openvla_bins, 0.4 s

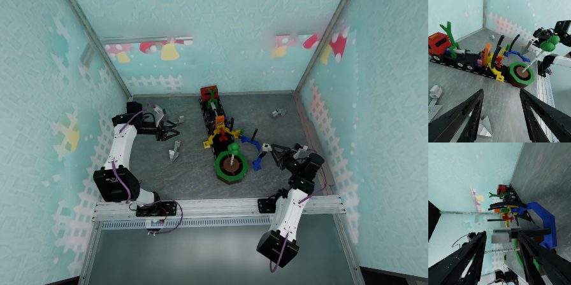R 276 31 841, -56 -61 56, 23 54 81, 50. L -179 -61 833, 86 1 50, 38 64 -66, 57. Camera 953, -1 -48 -88

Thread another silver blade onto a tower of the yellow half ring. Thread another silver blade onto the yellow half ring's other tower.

132 133 124 128 128 128 137 124 92 141 109 92 120 158
